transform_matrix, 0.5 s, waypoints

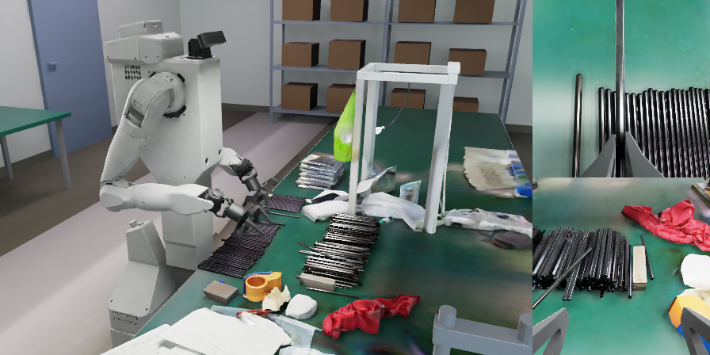R 450 -250 167, 93 0 -36, -1 -100 -2, 89. L 332 92 77, 60 -23 -76, 0 -96 29, 7. Camera 961 -1656 903, -32 88 -34, 94 34 0
right matrix: 0.362 -0.012 0.932 0.450 -0.027 -1.000 -0.002 -0.250 0.932 -0.024 -0.362 0.167; gripper: 0.089
left matrix: 0.799 -0.003 0.602 0.332 0.169 -0.958 -0.230 0.092 0.577 0.285 -0.765 0.077; gripper: 0.007

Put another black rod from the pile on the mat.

left matrix: 0.803 -0.006 0.596 0.257 0.140 -0.970 -0.198 0.137 0.580 0.242 -0.778 0.032; gripper: 0.000
